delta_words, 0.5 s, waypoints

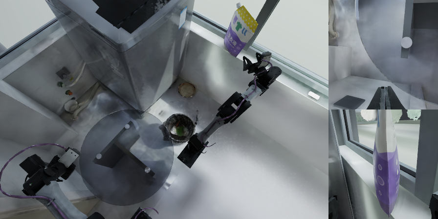R 505 793 675, -33 -5 94, 94 3 33, 81. L -453 867 101, 2 88 48, 80 27 -54, 0. Camera 1116, 0 92 39, 100 0 0

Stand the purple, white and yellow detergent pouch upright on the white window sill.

done
